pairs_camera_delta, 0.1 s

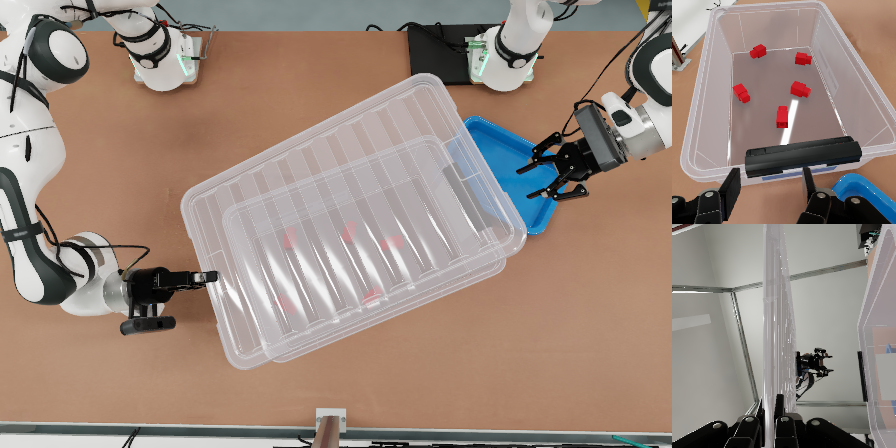R -242 104 786, 95 -17 -25, 28 19 94, 10. L 401 -85 840, -70 37 61, -22 -92 32, 55. Camera 1058, -2 -33 -94

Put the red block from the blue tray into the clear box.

R: position x=+15 y=+18 z=+52 rotation rx=-3.9 ry=-5.2 rz=+2.9 grip=-9 | L: position x=+58 y=-12 z=-1 rotation rx=-0.1 ry=+1.6 rz=+0.0 grip=+1
